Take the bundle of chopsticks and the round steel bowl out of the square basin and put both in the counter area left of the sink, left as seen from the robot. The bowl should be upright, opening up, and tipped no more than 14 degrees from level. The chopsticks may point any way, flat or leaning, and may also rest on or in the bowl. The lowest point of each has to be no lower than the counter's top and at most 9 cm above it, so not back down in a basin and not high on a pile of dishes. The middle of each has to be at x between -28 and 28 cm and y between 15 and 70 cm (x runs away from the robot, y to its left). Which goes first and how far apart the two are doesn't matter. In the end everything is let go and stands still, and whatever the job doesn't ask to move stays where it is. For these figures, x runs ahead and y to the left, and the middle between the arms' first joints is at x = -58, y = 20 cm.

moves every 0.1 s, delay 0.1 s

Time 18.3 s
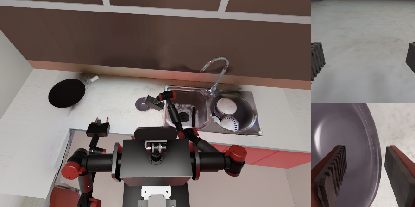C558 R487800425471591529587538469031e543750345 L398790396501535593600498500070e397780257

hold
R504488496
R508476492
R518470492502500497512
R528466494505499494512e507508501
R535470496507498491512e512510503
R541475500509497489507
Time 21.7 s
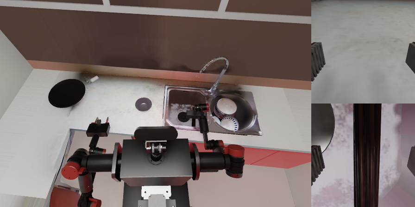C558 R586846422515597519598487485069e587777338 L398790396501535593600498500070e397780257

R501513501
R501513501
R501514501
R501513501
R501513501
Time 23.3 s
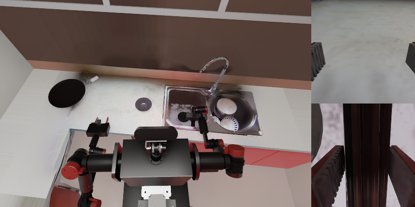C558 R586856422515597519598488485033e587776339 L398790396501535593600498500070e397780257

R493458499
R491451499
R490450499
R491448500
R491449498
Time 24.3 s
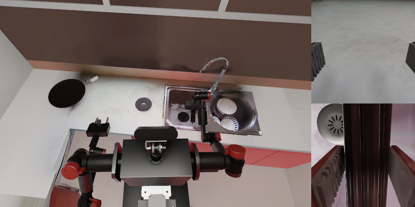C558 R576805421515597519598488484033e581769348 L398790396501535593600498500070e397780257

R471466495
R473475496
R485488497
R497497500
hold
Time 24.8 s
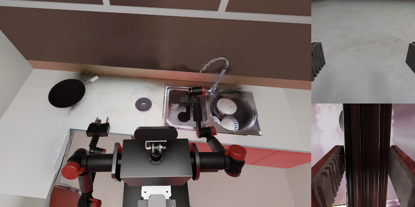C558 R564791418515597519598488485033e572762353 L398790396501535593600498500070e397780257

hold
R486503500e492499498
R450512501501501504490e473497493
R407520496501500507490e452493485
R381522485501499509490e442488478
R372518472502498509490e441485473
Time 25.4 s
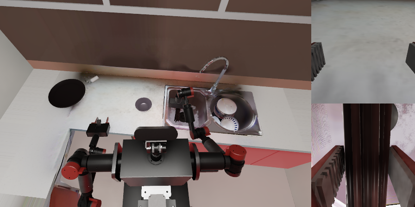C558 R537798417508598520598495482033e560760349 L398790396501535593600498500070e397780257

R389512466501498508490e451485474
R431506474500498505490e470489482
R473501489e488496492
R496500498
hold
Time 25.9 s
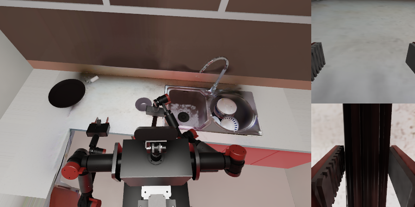C558 R498802406498598521599505485033e542755340 L398790396501535593600498500070e397780257

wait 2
R500505500
R500510500
R500509501
R500507500
R500503500500501500517
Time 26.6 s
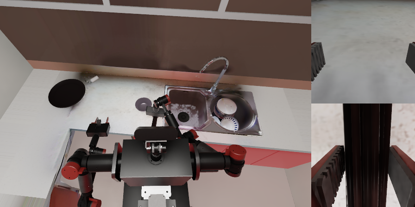C558 R498805406498598522599505485033e542755339 L398790396501535593600498500070e397780257

R500501500500501500517
R500500500500500500513
hold
hold
hold
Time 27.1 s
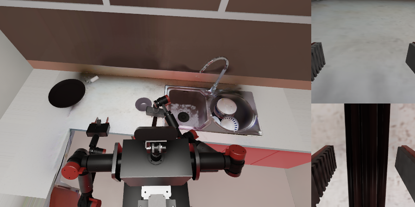C558 R498806406498598522599505484049e542756339 L398790396501535593600498500070e397780257

hold
R500487500500500500505
R501473500500500500505
R513467497500500500507e507499509
R525466494500500500505e513505509
R533470494501500501505
R538475492
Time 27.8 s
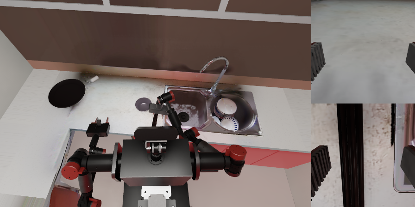C558 R506791405498597522599506484059e545755343 L398790396501535593600498500070e397780257

R541476490500500500505
R539475491
R539476492500501500505
R539475491
R534478493
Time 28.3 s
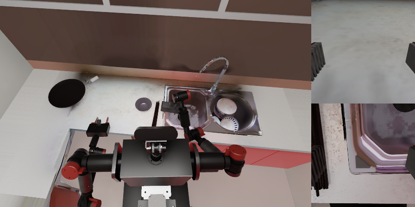C558 R527778400498597522599506484067e553759347 L398790396501535593600498500070e397780257

R527483495
R515491497
R504498500
hold
hold
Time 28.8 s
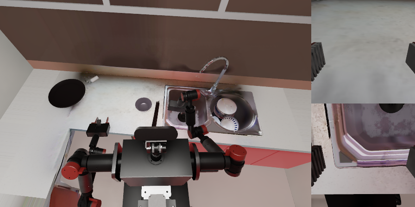C558 R536772398498597522598506484068e558758351 L398790396501535593600498500070e397780257

hold
hold
hold
hold
hold
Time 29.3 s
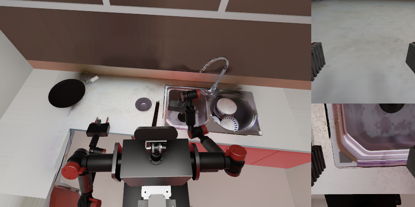C558 R536772398498597522598506484068e558758351 L398790396501535593600498500070e397780257

hold
hold
hold
hold
hold
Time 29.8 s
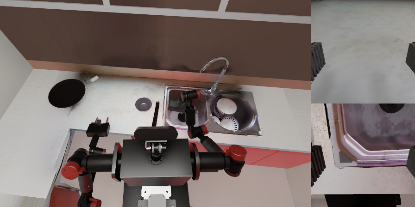C558 R536772398498597522598506484068e558758351 L398790396501535593600498500070e397780257

done
